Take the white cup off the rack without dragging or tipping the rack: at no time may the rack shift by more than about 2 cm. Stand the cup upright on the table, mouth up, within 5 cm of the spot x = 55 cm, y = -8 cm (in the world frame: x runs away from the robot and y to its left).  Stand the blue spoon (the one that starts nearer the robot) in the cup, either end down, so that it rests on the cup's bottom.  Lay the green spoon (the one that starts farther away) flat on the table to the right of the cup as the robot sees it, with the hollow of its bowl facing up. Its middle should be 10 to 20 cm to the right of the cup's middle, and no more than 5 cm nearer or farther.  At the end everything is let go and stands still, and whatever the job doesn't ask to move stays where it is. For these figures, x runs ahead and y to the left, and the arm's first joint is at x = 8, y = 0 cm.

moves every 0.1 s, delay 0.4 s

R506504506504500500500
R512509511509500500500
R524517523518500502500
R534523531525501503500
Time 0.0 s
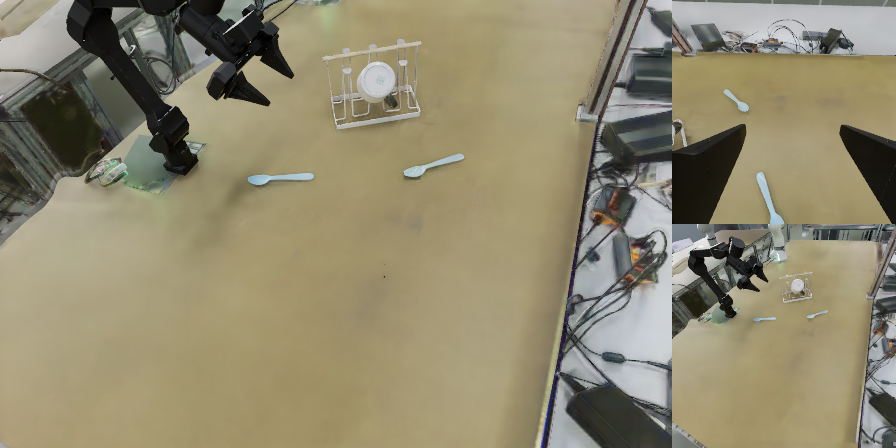C549 R464617432570564467457500410087

R540527538529503505500
R542528539530505507500
R542529540530507510500
R543529540529508511500
R542530540528509513500
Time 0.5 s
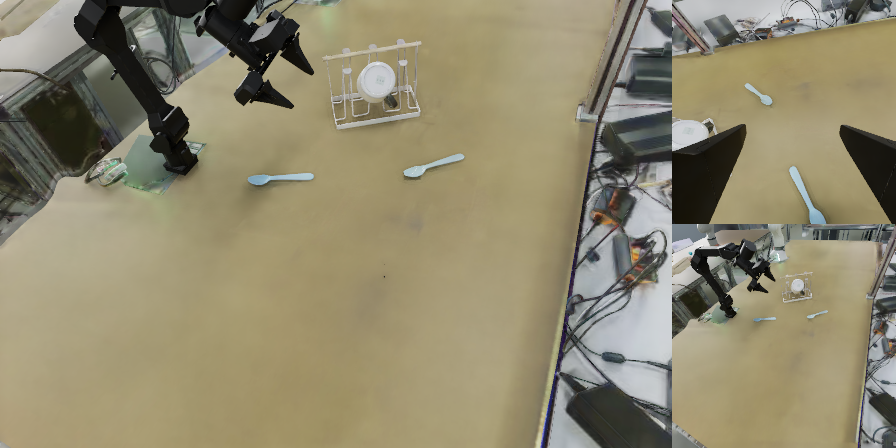C549 R475625442567573485456523413087

R542530540527510515500
R541530540524512517492
R539531540523513518492
R536531539519513518489
R533531537517513518494
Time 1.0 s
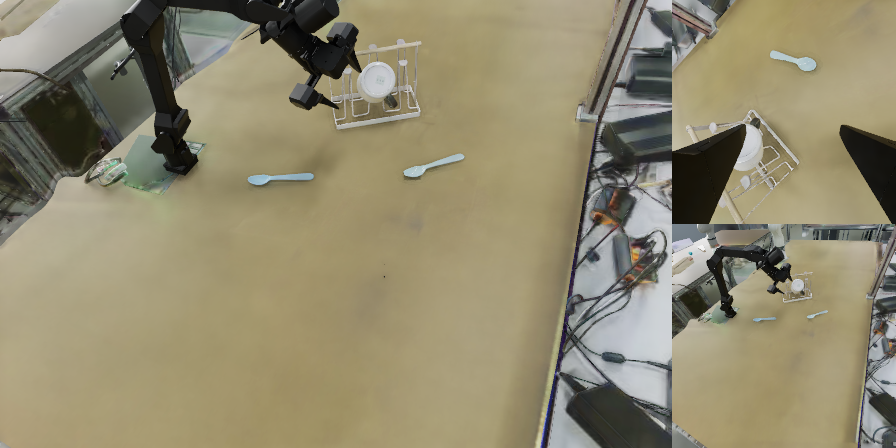C549 R496640461552584516438551440087

R524522527512510512492
R516515518508507506500
R507507507503503502500
R503502502
hold
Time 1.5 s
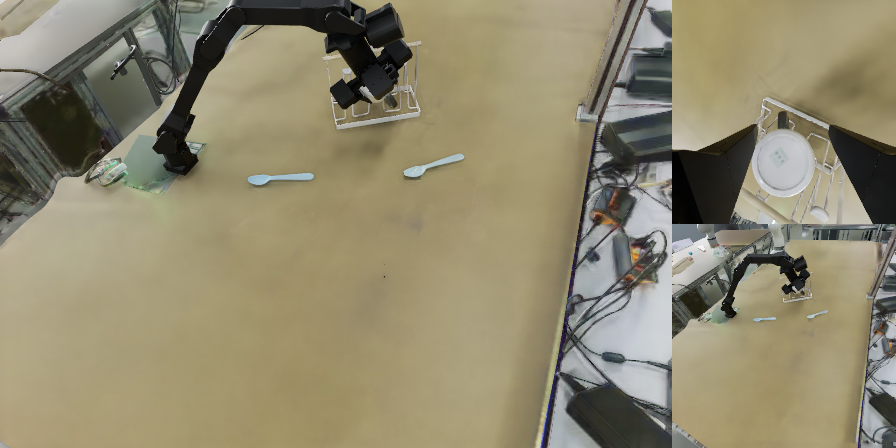C549 R514656480532587536413543474068

hold
hold
hold
R502509505500496499492
R504517512500492498492
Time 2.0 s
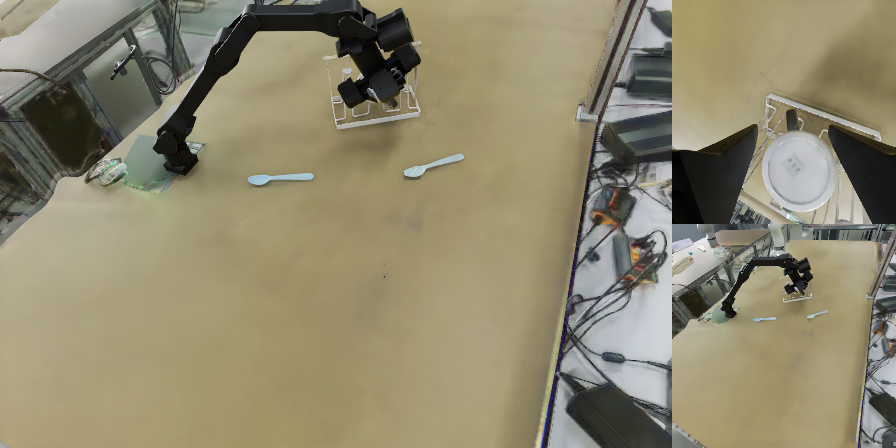C549 R517659483531587539411541480065

R505525516499489498486
R506527518499489499493
R506524515499493499495
R506521511500497500505
R506517509
R505516508
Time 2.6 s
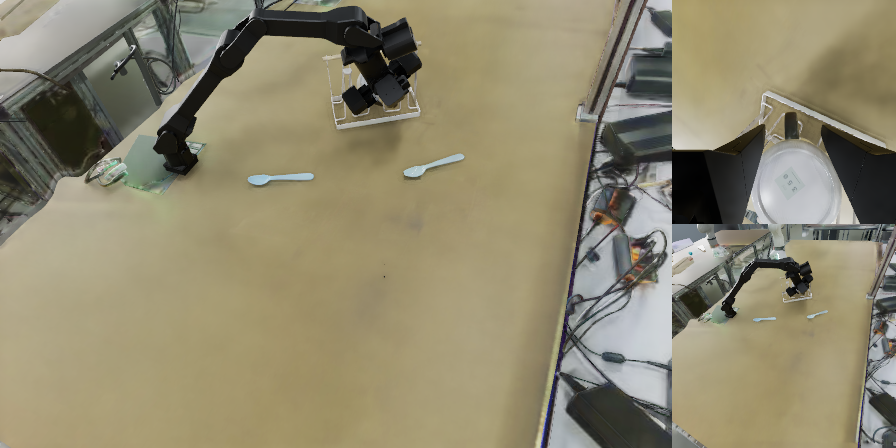C549 R519666488528586542415543470046

R503509505500500501460
R501504502500500501460
R500500500499500500468
R500501500500500500486
R500501501500500500486
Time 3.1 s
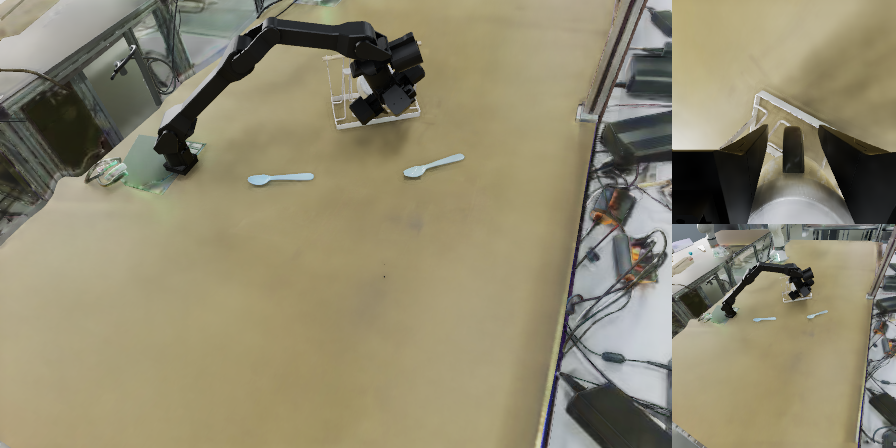C549 R521675493526586543416543466039

R500500500500500500486
R499500501
hold
hold
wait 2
R499495497
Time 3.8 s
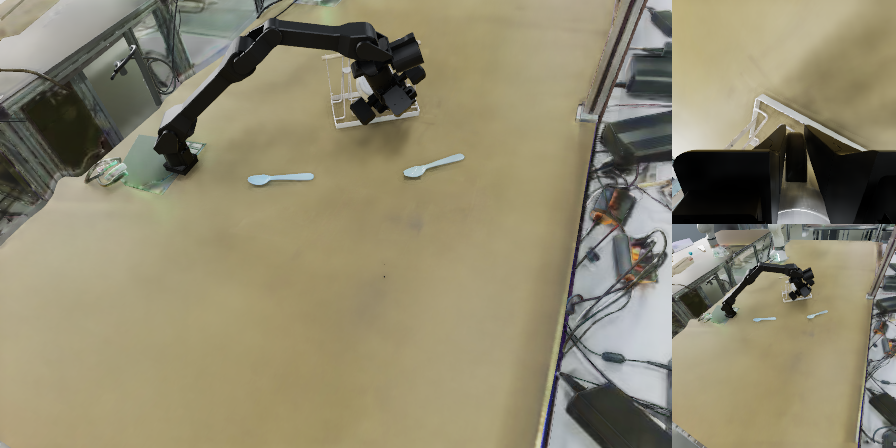C549 R521676493526587543416542466014

R498489494500501499490
R496484490500502499490
R495480487500503499490
R497477482500504499490
R498477477500505499490
R500474470500506497490
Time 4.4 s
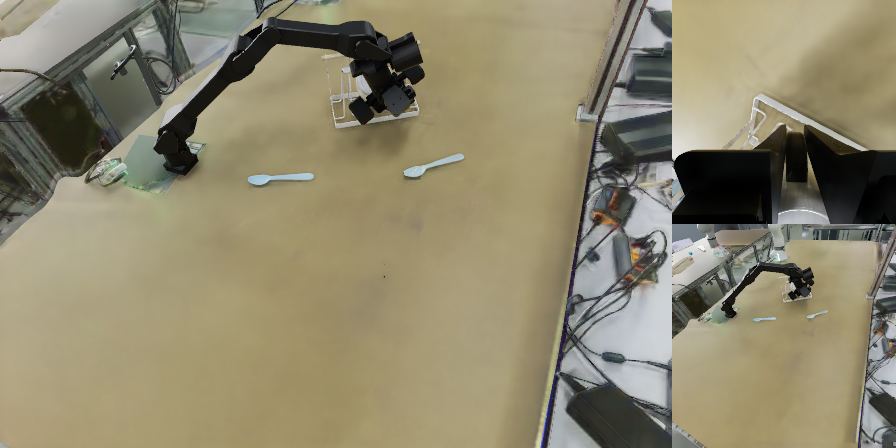C549 R520675492526587542416542466014

R500471466500507495490
R497468464499506494490
R493469463498506494490
R481471459493501488490
R471472455488496482490
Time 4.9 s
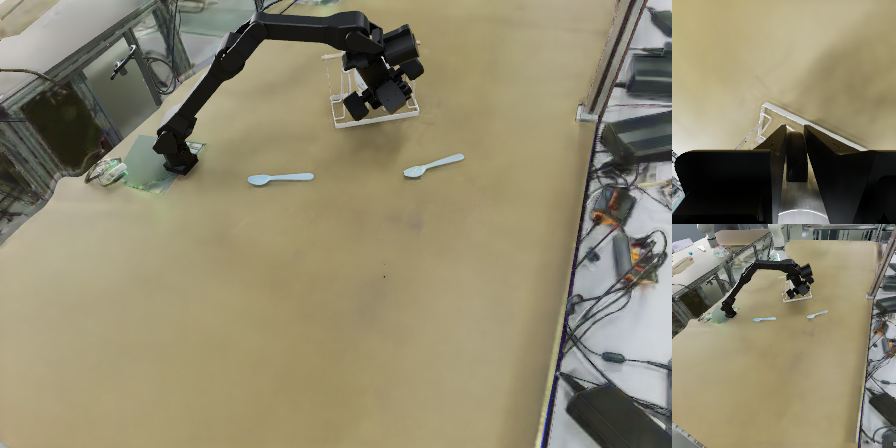C549 R519664481531586540414543473014

R465478449479494476490
R463483446473494473490
R463491447467495472490
R465495449464497472490
R466497451461500475490
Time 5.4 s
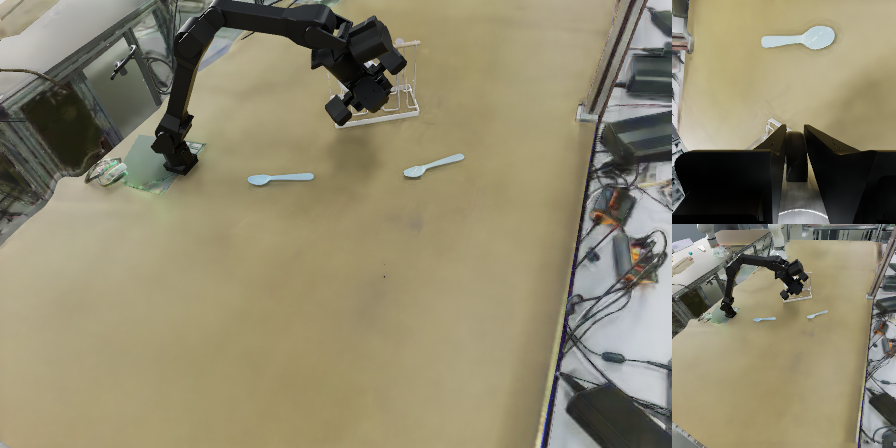C549 R510651460549582529424556468014

R466497451460503478490
R466496452459506481490
R465497451458509483490
R467499455461511487490
R470501459465513489490
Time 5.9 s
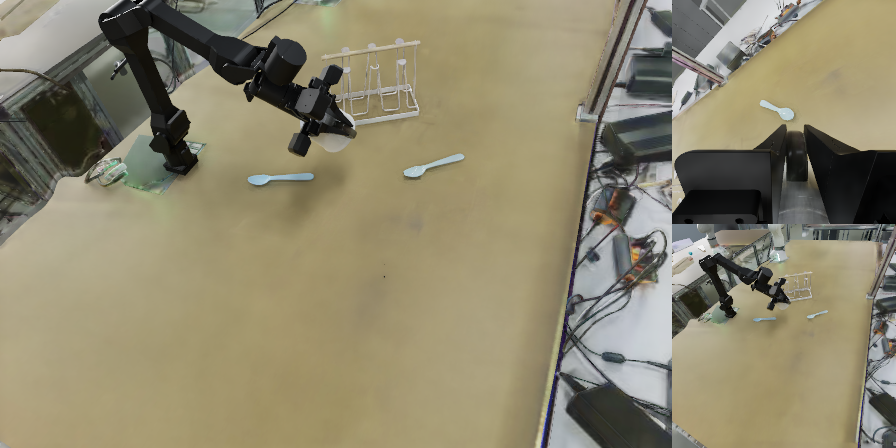C549 R492648435580559490453553430014

R478508470475511493490
R485516480483507496490
R491517487490504497490
R494518492493503498490
R497508495496502499490
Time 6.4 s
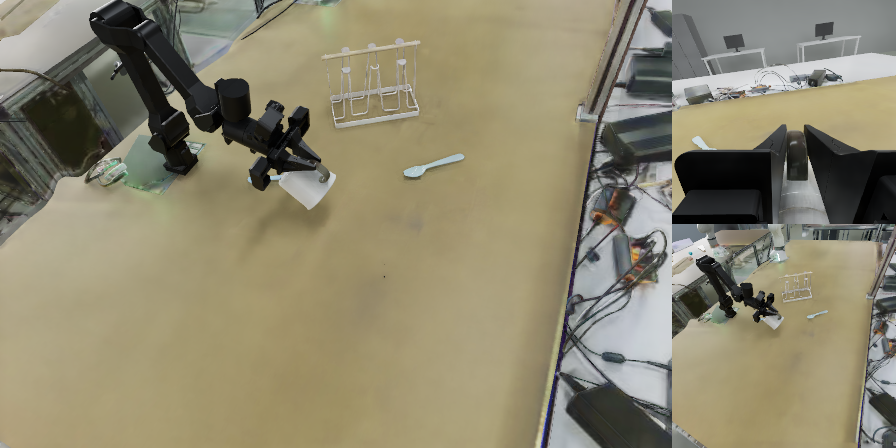C549 R476649413585519451448511415014

hold
R501497499
R501497499
R500497500
R500497499
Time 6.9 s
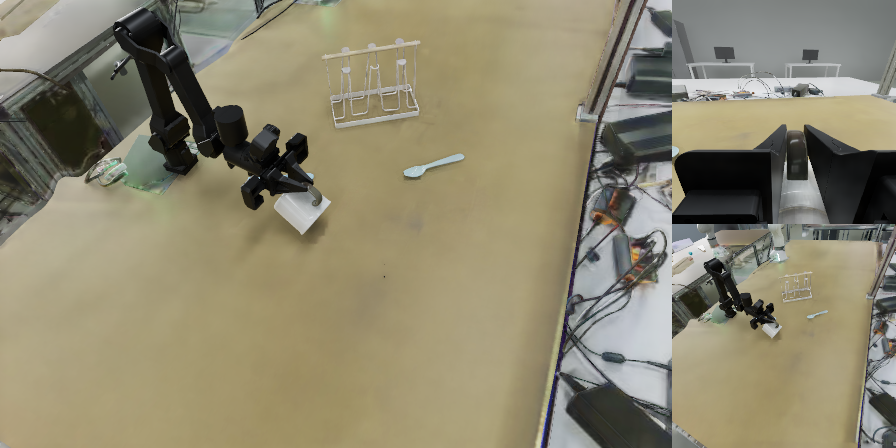C549 R472657409582510444444500417014

hold
hold
R500501500
R500504500
R500505500
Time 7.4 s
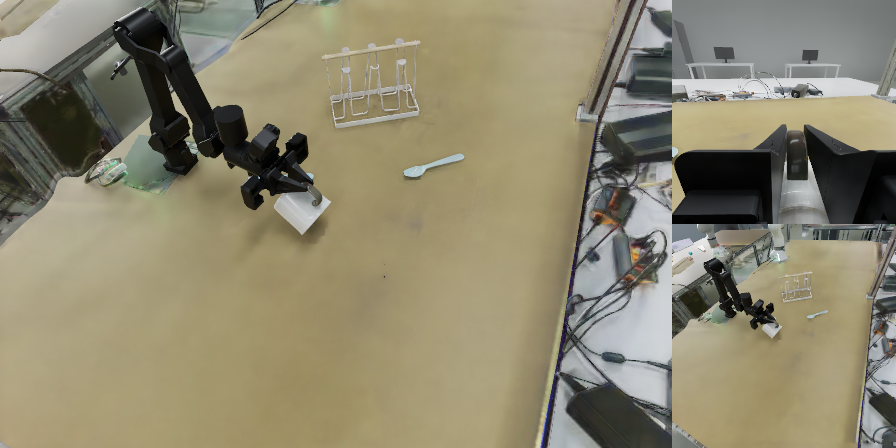C549 R472656408582509444444500417014

R500505500
R499505500
R500506501
R500507501
R500507501
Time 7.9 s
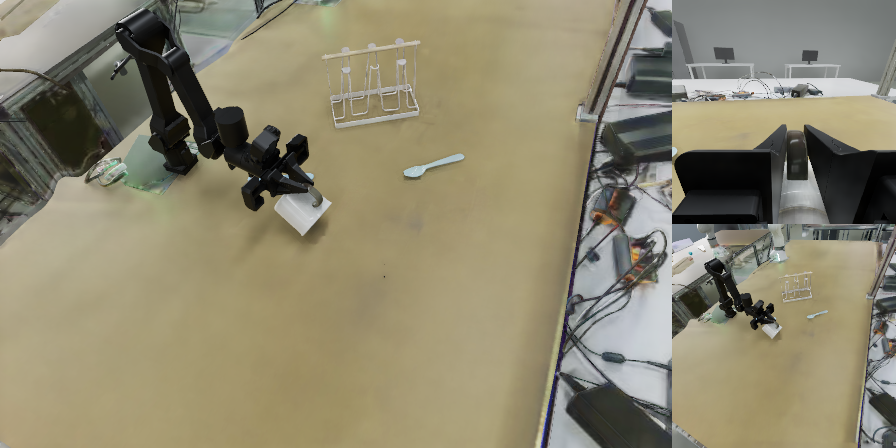C549 R472657408582509444444500417014

R499508501
R500500500500500500490
hold
R500503500
R500503500
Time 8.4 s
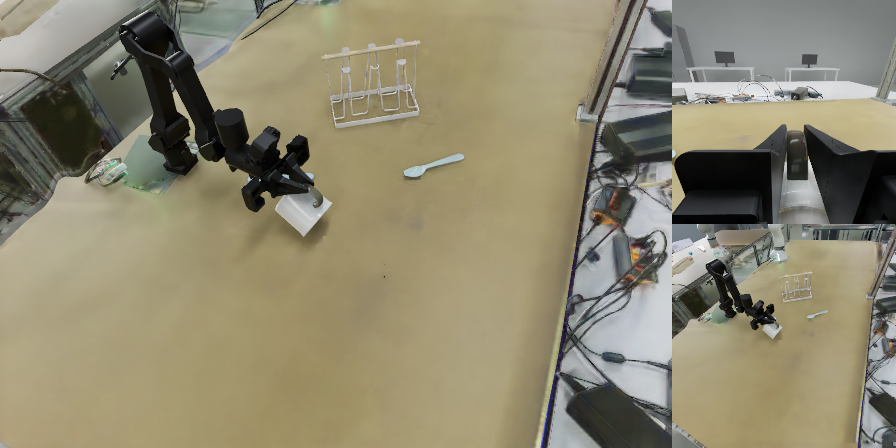C549 R472657408582506444444500417014

R500502500
R497502502501500501508
R494504504
R490503506
R488503508502500502500
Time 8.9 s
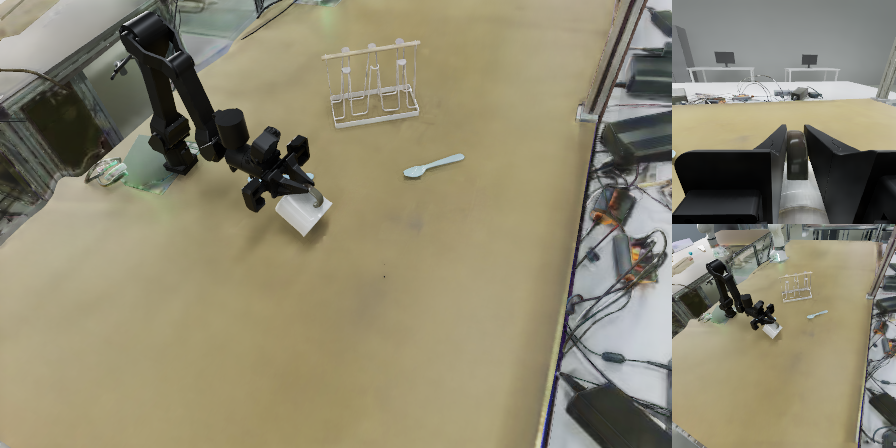C549 R472657408582506444444500417014

R486503510502500503500
R485504510502500503500
R485505511502500503500
R484505511503500503500
R484507511503500504500
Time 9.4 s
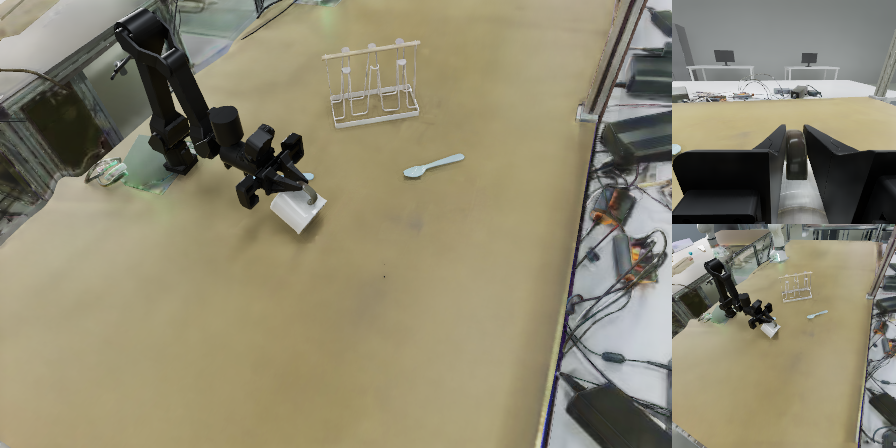C549 R469657410582508444443500418015

R485508511503500504500
R486509509503500505500
R488509508503500505500
R490509507503500505500
R492509506503500505500
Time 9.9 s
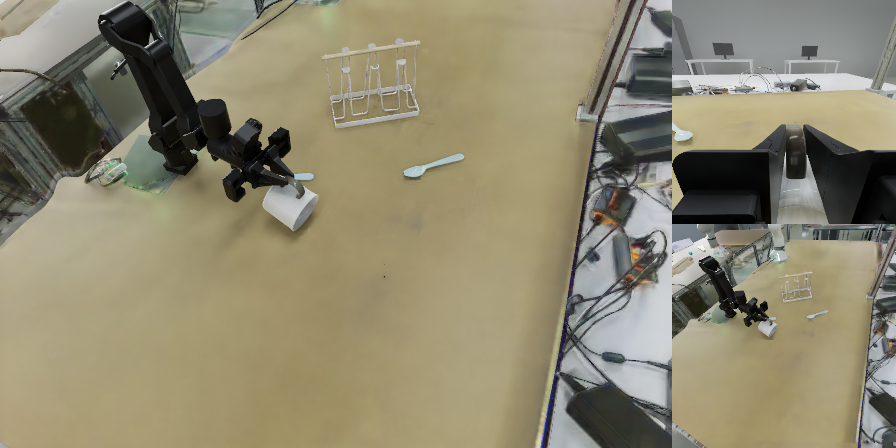C549 R461658416582512444443500418015

R495506504504500506514
R498505502505499507509
R500503500508500512500
R501501499511500516495
R502502500515500522500
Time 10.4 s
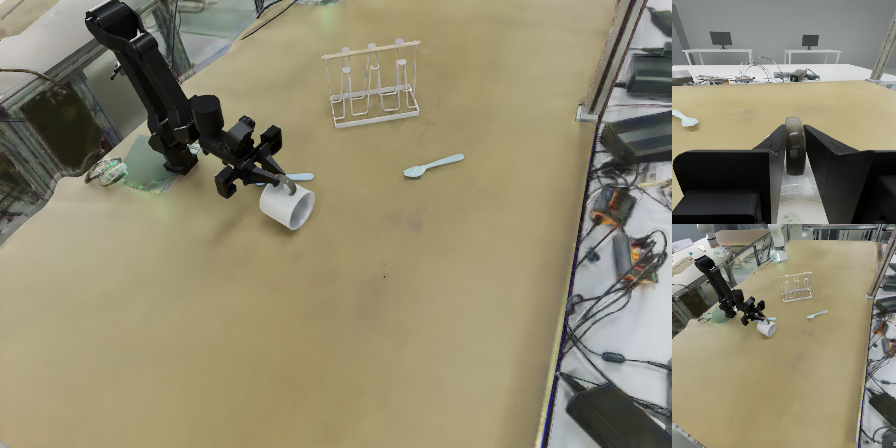C549 R456660419581520444443500418017

R501503500517500524500
R502501499518500526500
R501504499519500528500
R501503499520500529500
R501503500520500530500
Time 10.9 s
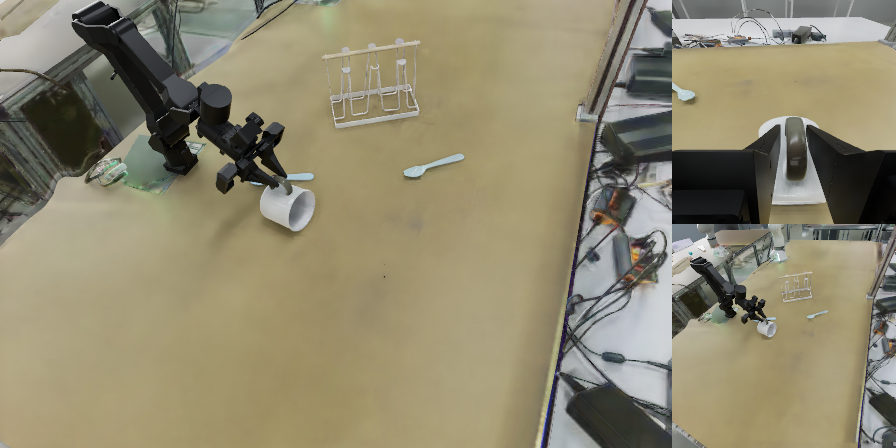C549 R457662419573547450443500418024

R501502500520500530500
R500502500520500530500
R500502500519500528500
R500501500518500526500
R500501500516500523500
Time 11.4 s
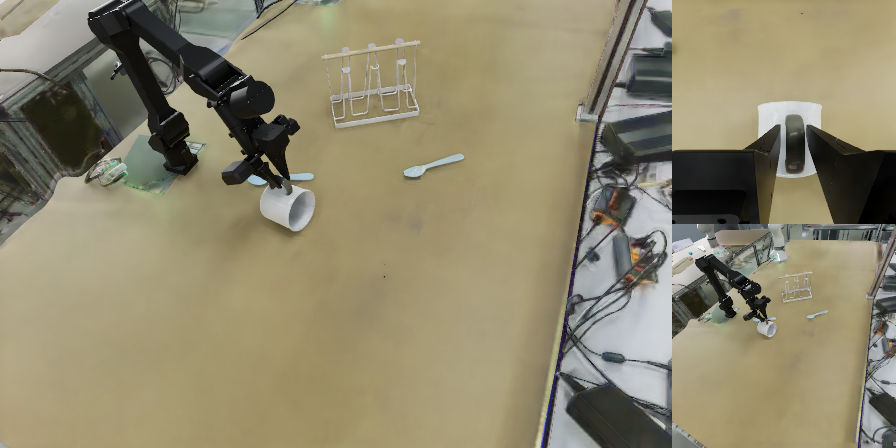C549 R458663418534591476443500418024

R500500500514500520500
R500501501508500511500
R500501501502500504500
hold
hold
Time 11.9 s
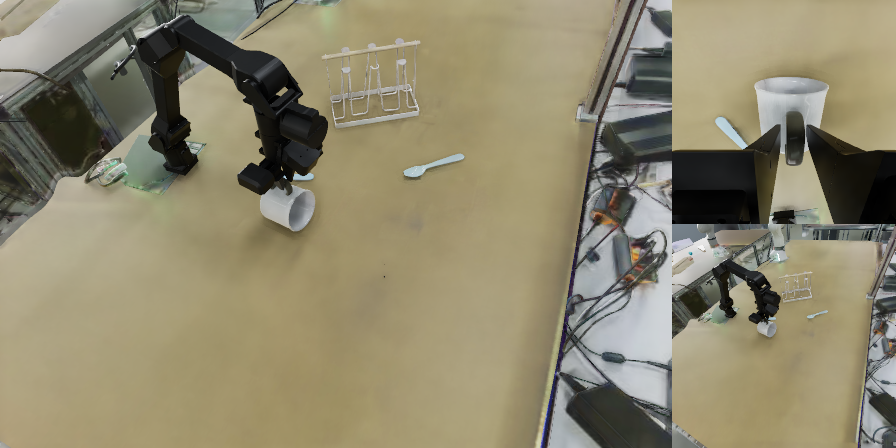C549 R459664417491599506443500418024

hold
hold
hold
R496501503501500500495
R492502506501500500495
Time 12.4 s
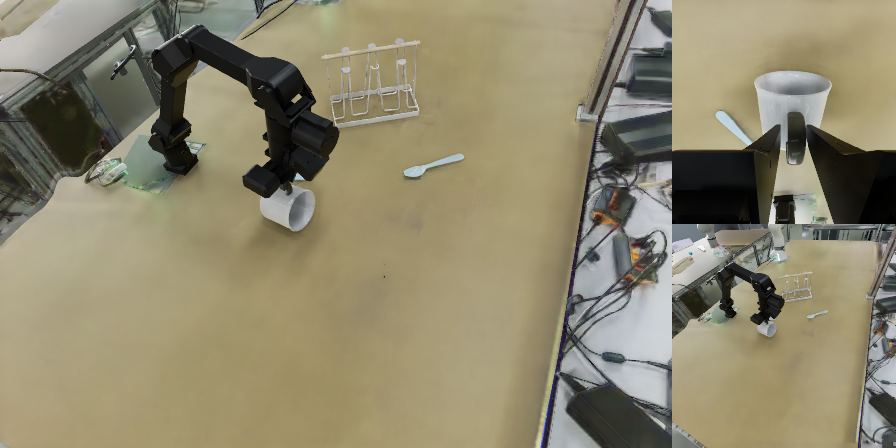C549 R459664417485598510443500418024

R494502504500500500480
R498502501500500500483
R500501500500500500486
R500500500500500500487
R500500500500500500487
R504493497497500496490
R510485494494500492490
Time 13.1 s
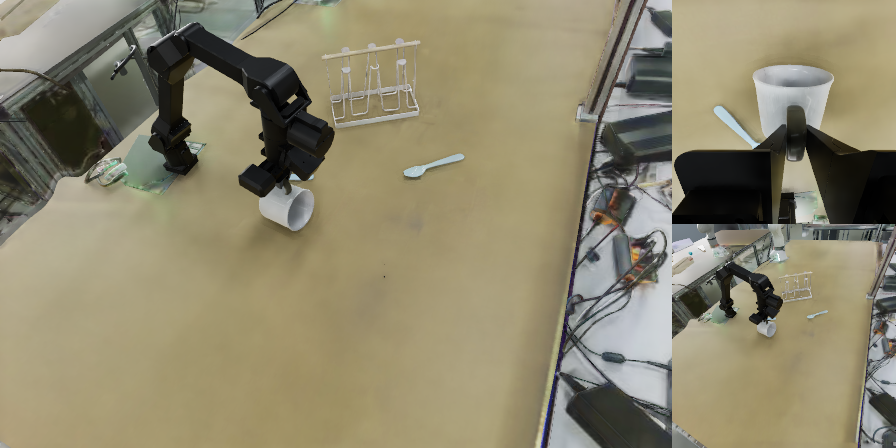C549 R457664419484598511443500418014

R512483492487500482490
R511485492482500473490
R510493493480500469490
R510499493480500470490
R509506494480500471490
R509508494479500470490
R509512494479500469490
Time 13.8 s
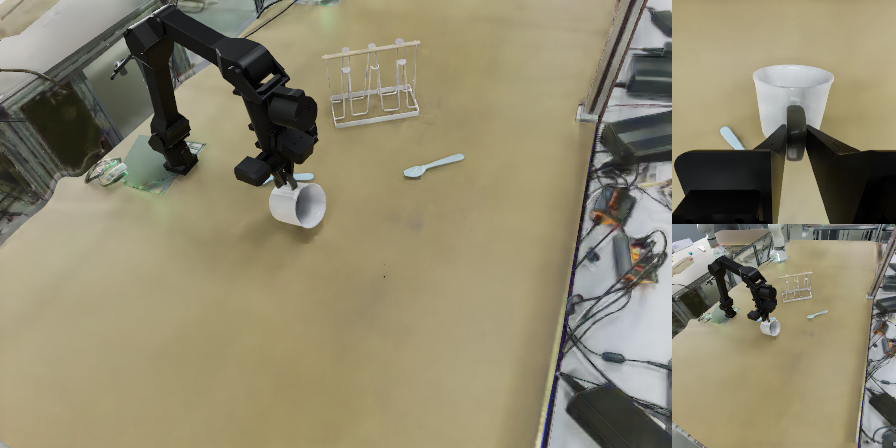C549 R461659416511599492443500418014

R509514494479500469490
R509520495480500470490
R508523495480500470490
R506520496484500476490
R504516497488500482490
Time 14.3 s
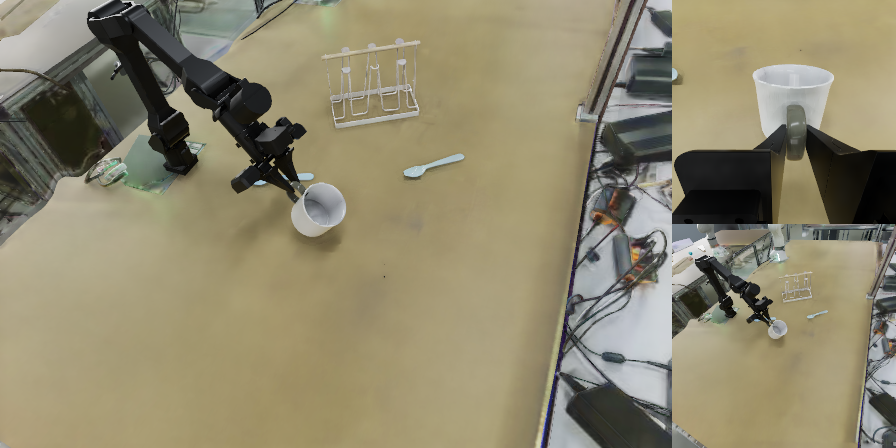C549 R465664413557572461443500418014

R505510497492500488490
R502511499495500493490
R502509499497500496490
R501509500498500497490
R501505500
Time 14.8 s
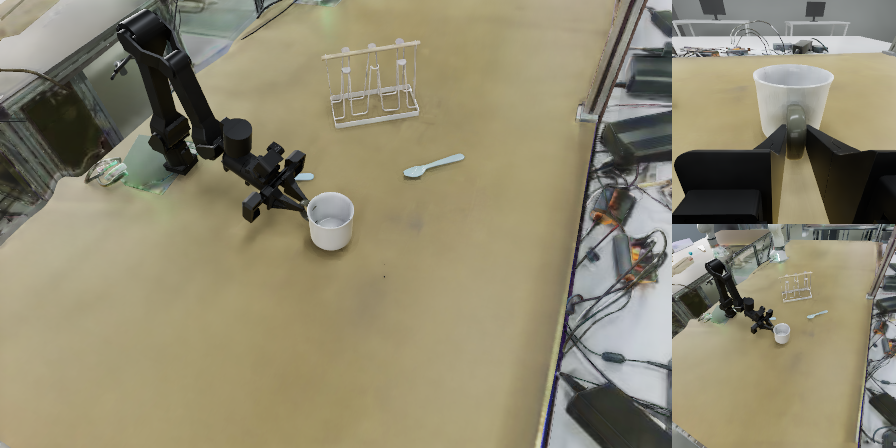C549 R467675412578532446443501418014

hold
hold
hold
hold
R500500500500500500527
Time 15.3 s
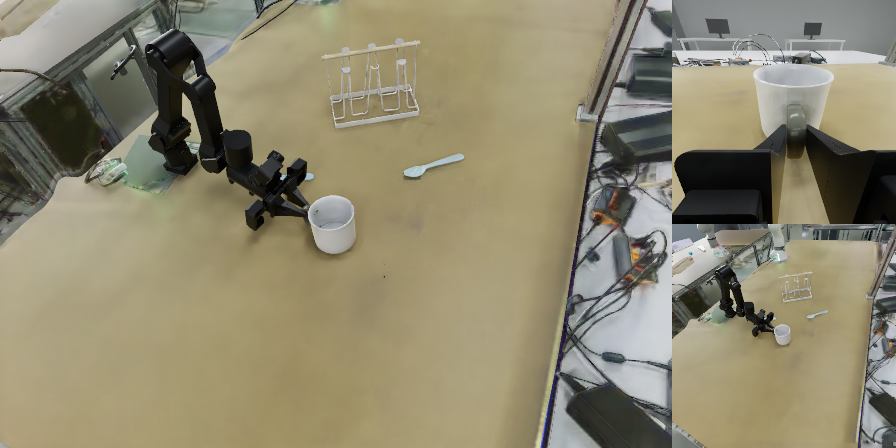C549 R468678411580524445443501418014

R500500500500500500527
R500500500500500500524
hold
hold
hold
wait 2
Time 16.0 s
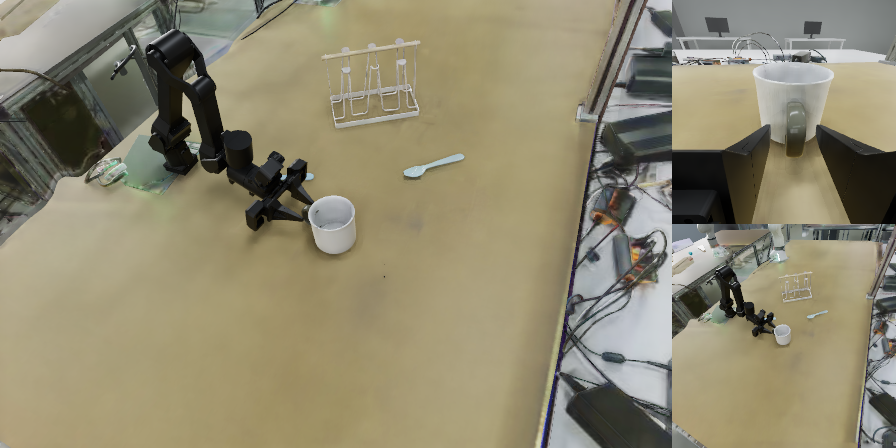C549 R468679411580524445443501418041

R495492503502500504500
R491485506505500508500
R486479516510498516500
R484475523513496523500
R489482532513491529500
R495490536513488532500
R500494539511485532500
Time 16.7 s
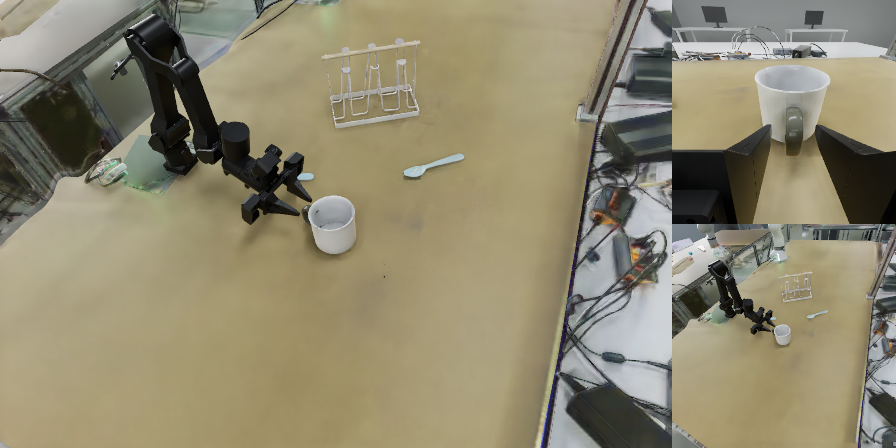C549 R466674413578532447443500418041

R500497539511484532500
R499504539510483533500
R499509539509482533500
R499518538509481533507
R499524538509481533507
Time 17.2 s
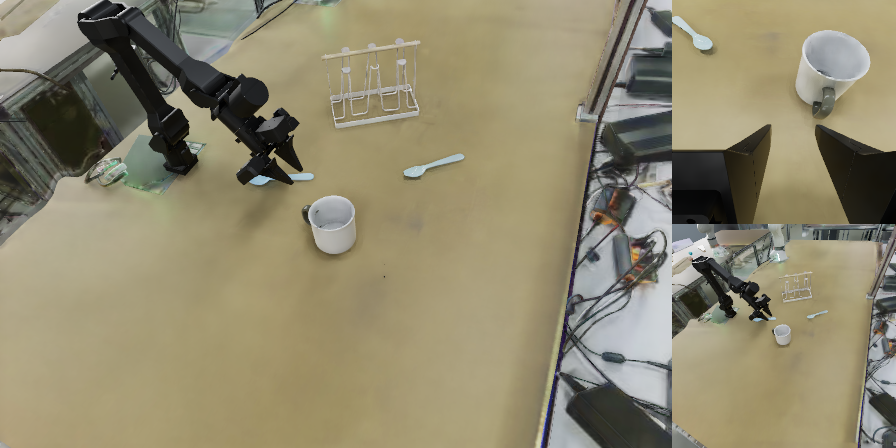C549 R463668429556578471461495408041

R499522530506484526508
R500516522504488519500
R500508510502494509500
R500503504501498503500
hold
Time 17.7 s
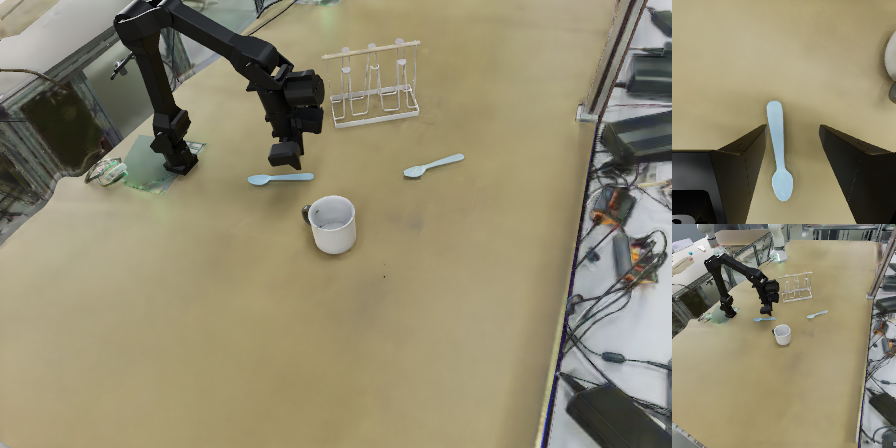C549 R463675448510599497495497400048

hold
hold
R498506499
R495512498500501500500
R492521498500502500490
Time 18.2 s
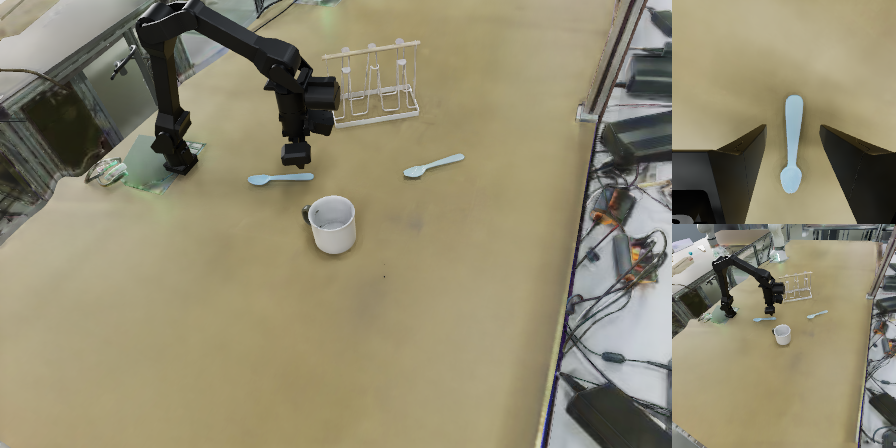C549 R463678452497600500503500400049

R491525497500502500490
R494521498500501500490
R497516499
R500511500
R499510500
R500506500500500500466
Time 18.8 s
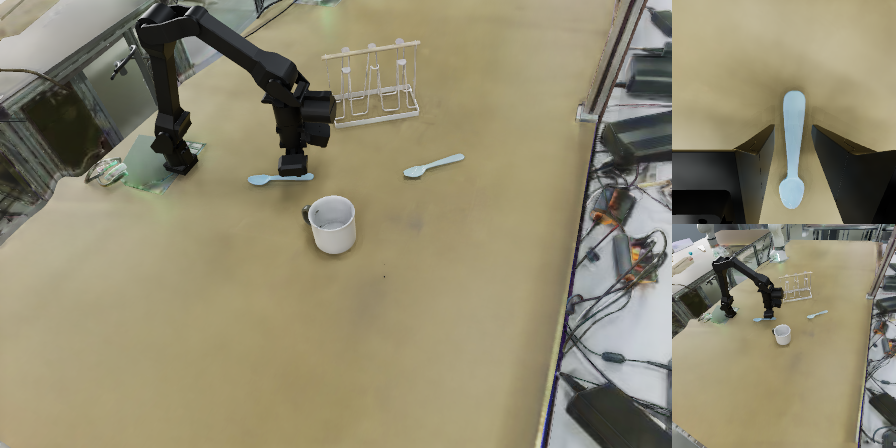C549 R460686451498600500501500400036

R500502501500500500466
R500501501500500500481
R499501500500500500483
R499501500500500501483
R500501500500500501483
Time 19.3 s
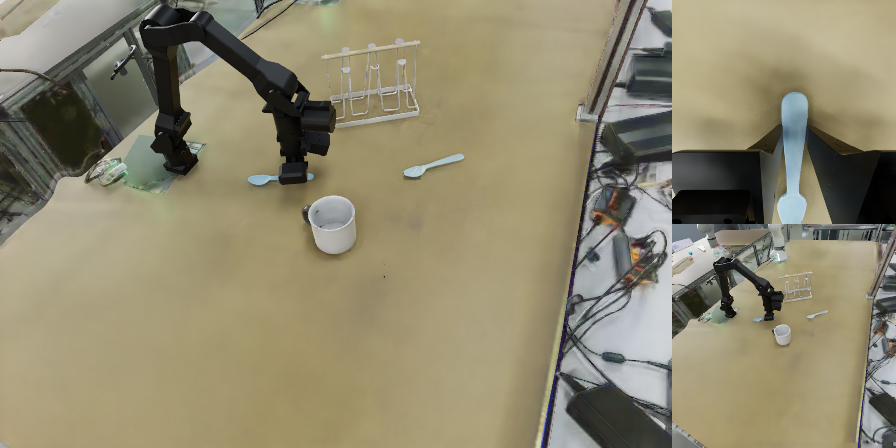C549 R460691451498600500501500400019

hold
hold
hold
hold
R499489500
R499478500
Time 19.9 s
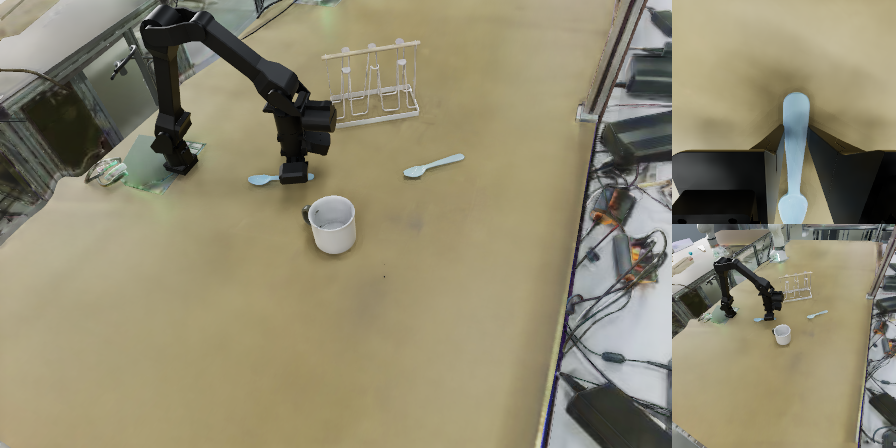C549 R460691451498600500501500400017

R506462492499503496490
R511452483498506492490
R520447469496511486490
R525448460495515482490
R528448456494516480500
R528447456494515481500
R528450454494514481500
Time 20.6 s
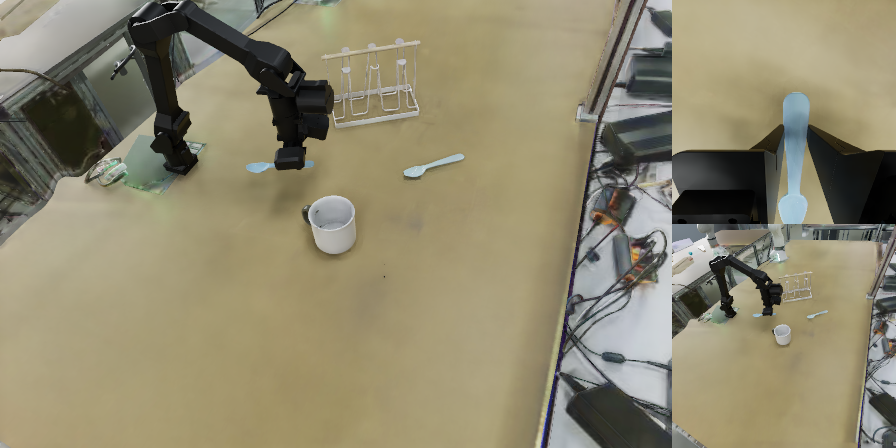C549 R463675447504600498495499400009

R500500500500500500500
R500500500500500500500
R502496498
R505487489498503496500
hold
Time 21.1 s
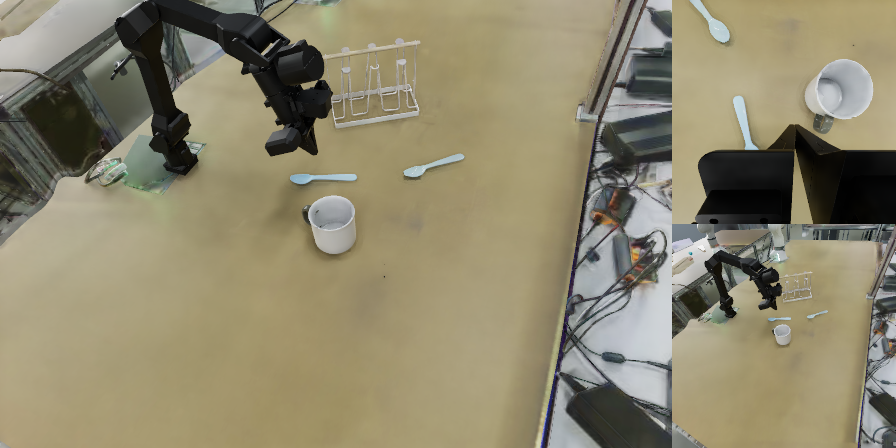C549 R476652427532593485470494405000

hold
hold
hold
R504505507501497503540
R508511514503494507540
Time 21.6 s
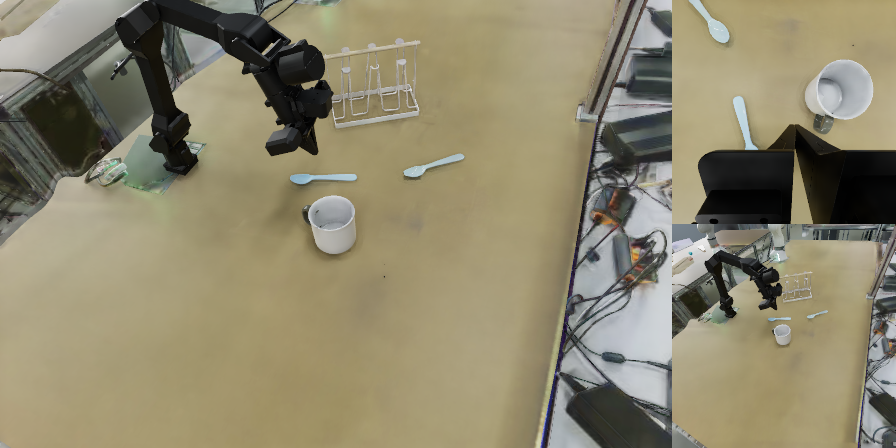C549 R476652427531594485471494405000

R514524529505490514540
R519534538506487519520
R520543539506486519500
R517547533505488517500
R512539523503492512500
R508527516501494507500
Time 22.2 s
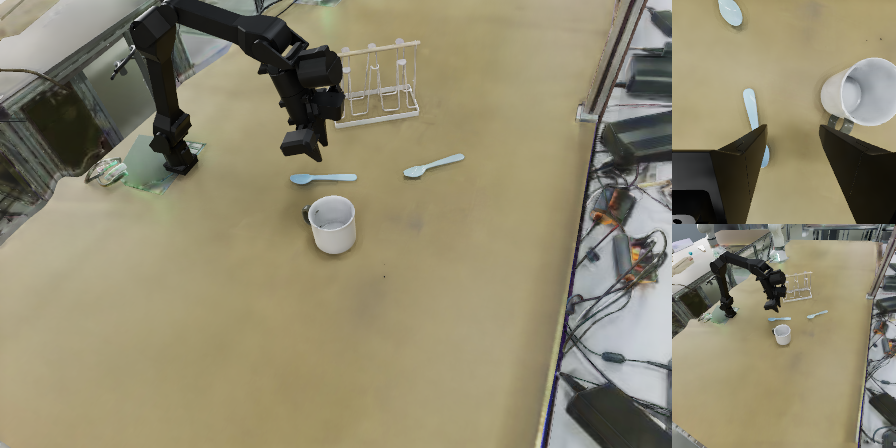C549 R480659435520598492481496402048

R504511506500497503500
R501504501
hold
hold
hold
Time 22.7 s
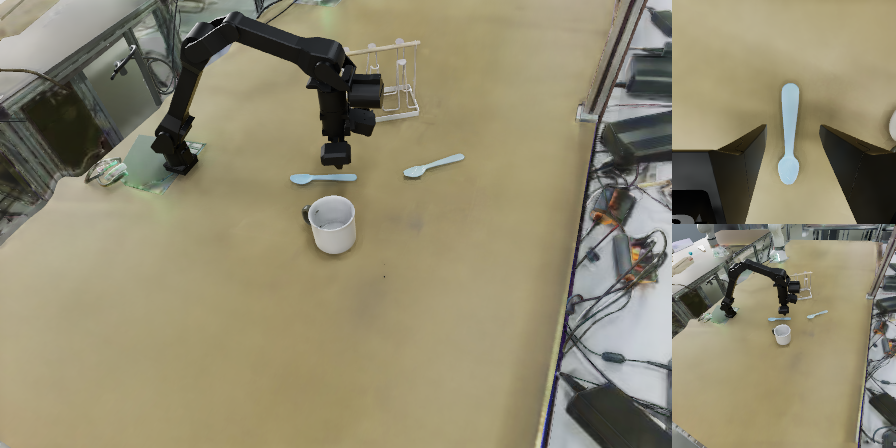C549 R486677448498600500497500400049

hold
R500506500
R501513499500501500500
R501520498500502500490
R500525498500502500490
R499522499500501500491
R500516500
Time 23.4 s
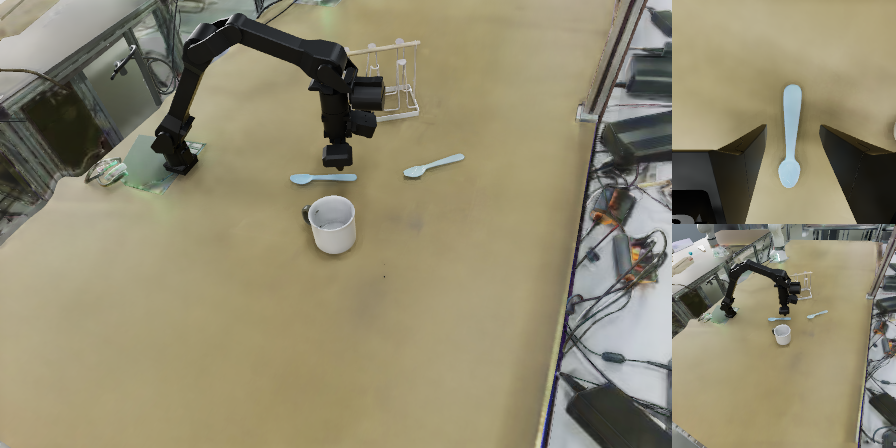C549 R486679448498600500498500400049

R500511500
R500509500
R500505500500501500466
R500502500500501500466
R500500500500500500481
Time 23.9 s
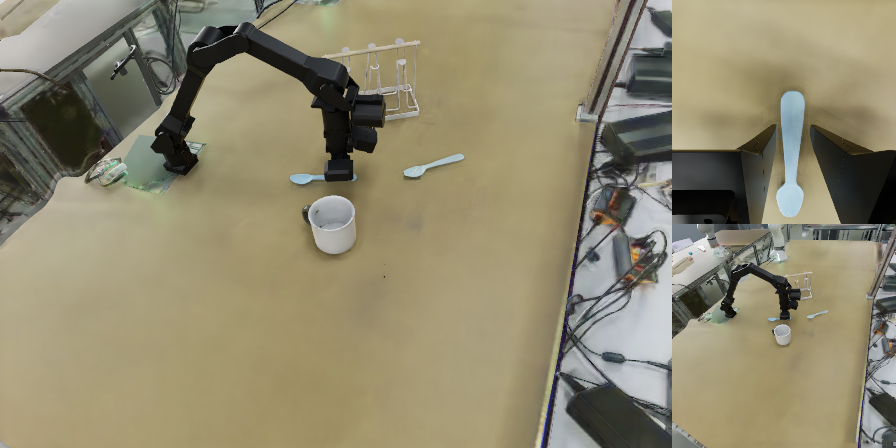C549 R486689447498600500496500400032

R500501500500500500483
R500500500500500500483
R500500500500500500483
hold
hold
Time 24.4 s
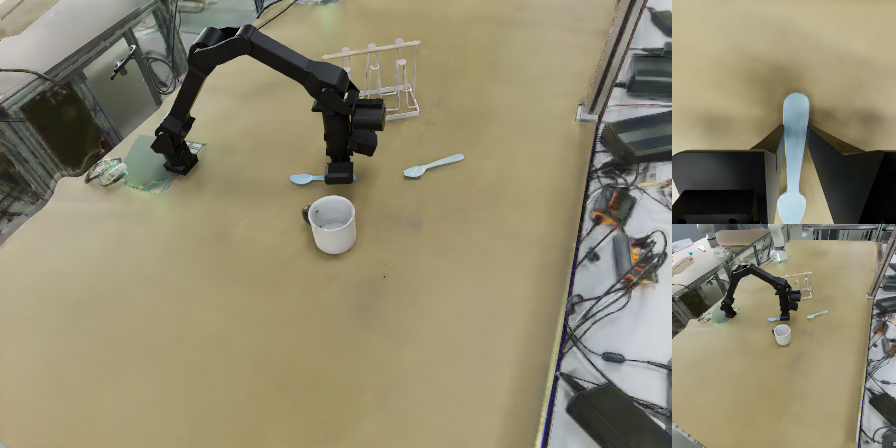C549 R486690447498600500496500400017

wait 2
R500500500500500500514
R500500500500500500506
R500502500500500500506
R500503500500500500494
R500503500500500500479
R500501500500500500478
R500500500500500500483
R499501500500500501483
R500501500500500500483
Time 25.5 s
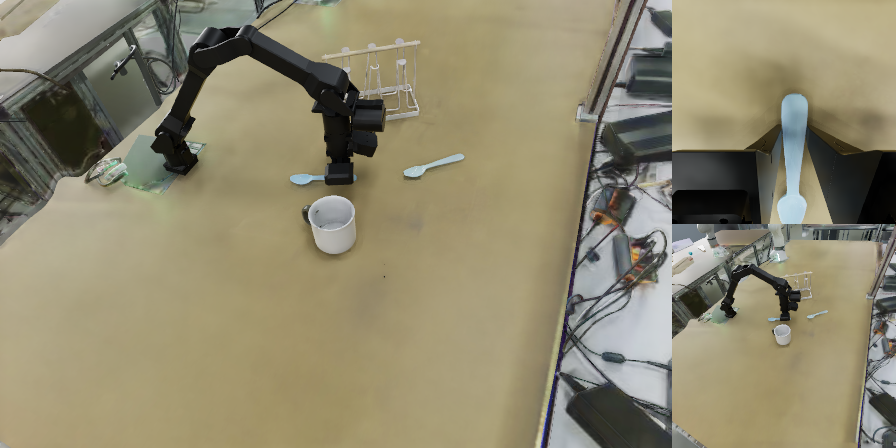C549 R486691447498600500496500400020

hold
hold
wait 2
R499491500
R499482500
R502466494500502498490
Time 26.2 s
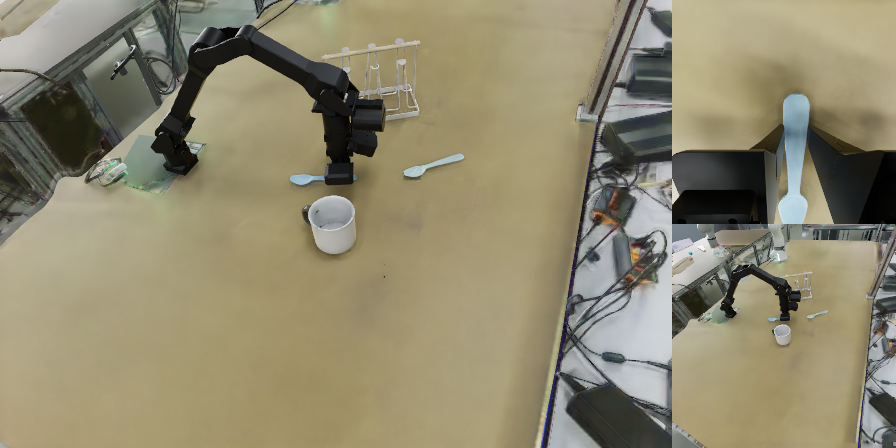C549 R486691447498600500496500400018

R503455489499504495490
R506448475497508488490
R507447465496512483490
R508447458495514480490
R509447458495513480490
R509448458494513480490
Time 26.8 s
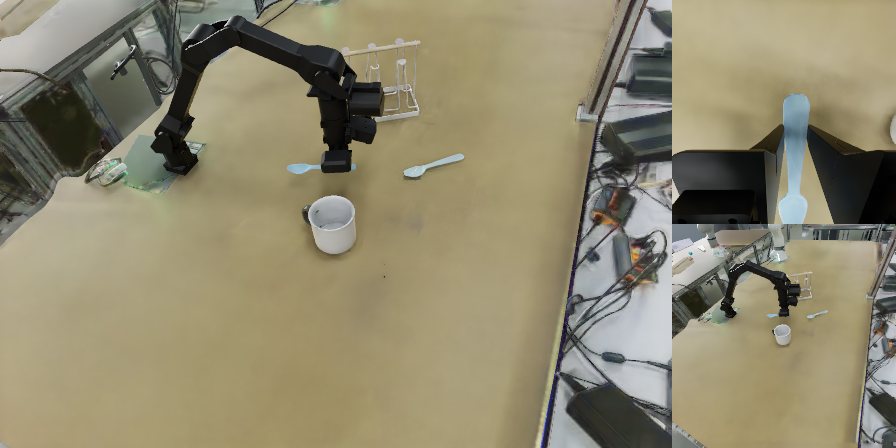C549 R487677444502600499492499400017

R509449456493513479490
R510456451492514477490
R511461446491514475490
R511477442490514474490
R510490442489514474490
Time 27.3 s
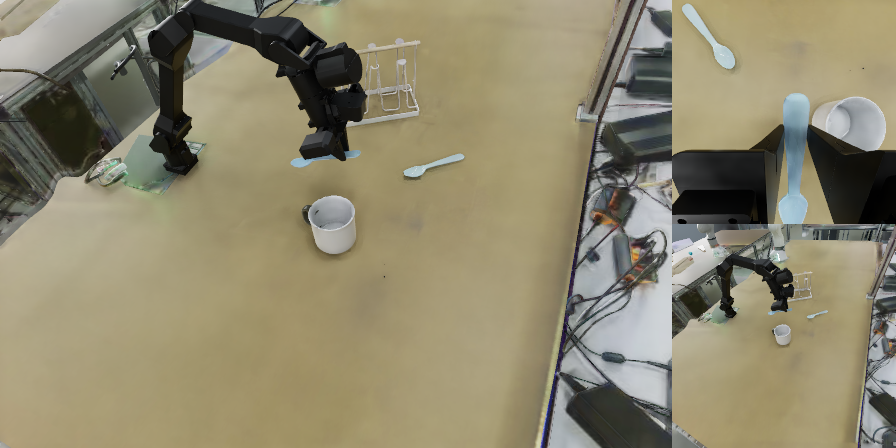C549 R491652423533593485469496405017

R507498456491510480490
R505499471494507486490
R504497488497503493490
R501499496
hold
